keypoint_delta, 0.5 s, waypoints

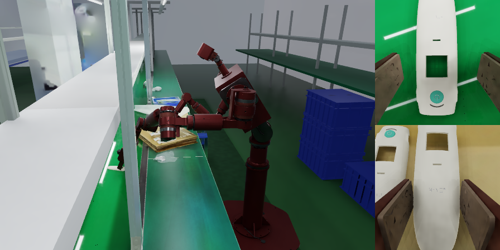R -164 683 1761, -57 75 -34, -53 -2 85, 36. L -363 736 1378, -41 91 9, 22 0 98, 59. Base. Head 6 60. Camera 762, 0 34 94, 100 0 0

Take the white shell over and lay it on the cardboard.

R500511500509500485490499515 L499512497491500460509500539 B500500500
